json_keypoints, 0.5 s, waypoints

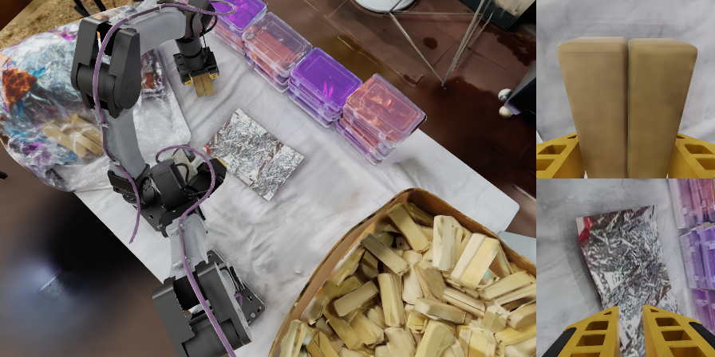R 187 72 71, 74 28 -61, 67 -21 72, 13. L 337 310 42, 1 1 -100, 89 -45 0, 49. Camera 98 -202 893, 19 19 -96, 71 -71 0
{"right": {"points": [97.9, 39.4, 144.6, 176.1, 75.9, 59.6, 198.1, 69.0, 83.3]}, "left": {"points": [335.9, 308.9, 162.1, 367.7, 294.0, 42.2, 305.8, 325.5, 42.1]}}

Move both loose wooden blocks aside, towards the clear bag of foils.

{"right": {"points": [98.1, 39.8, 144.9, 176.0, 76.7, 59.7, 198.7, 69.4, 84.3]}, "left": {"points": [337.6, 303.6, 130.7, 364.1, 290.5, 10.4, 308.4, 315.9, 11.0]}}
